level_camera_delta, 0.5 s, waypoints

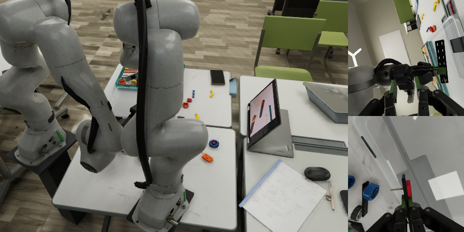R -125 887 973, -16 95 -26, 44 30 84, 6. L -122 776 862, 48 0 88, -15 98 8, 39. Camera 962, 0 69 72, 100 0 0

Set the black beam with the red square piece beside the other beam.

R504442483445494538494 L500500500500500500499
